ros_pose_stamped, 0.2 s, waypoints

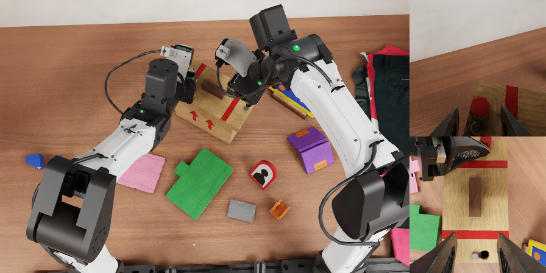R 406 -51 209, 27 41 -87, 83 -56 -1, 40. L 485 67 157, 83 -27 -49, -31 -95 -1, 40. Camera 24 31 896, 36 -1 -93, -4 -100 0
right_pose: {position: {x: 0.4060, y: -0.0513, z: 0.2094}, orientation: {x: -0.855, y: -0.452, z: -0.221, w: 0.121}}
right_gripper: {position: 0.0401}
left_pose: {position: {x: 0.4854, y: 0.0674, z: 0.1569}, orientation: {x: 0.851, y: -0.138, z: 0.500, w: 0.078}}
left_gripper: {position: 0.0397}

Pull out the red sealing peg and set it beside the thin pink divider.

right_pose: {position: {x: 0.4057, y: -0.0514, z: 0.2094}, orientation: {x: -0.855, y: -0.452, z: -0.221, w: 0.121}}
right_gripper: {position: 0.0393}
left_pose: {position: {x: 0.4894, y: 0.0653, z: 0.1529}, orientation: {x: 0.851, y: -0.143, z: 0.499, w: 0.077}}
left_gripper: {position: 0.0386}
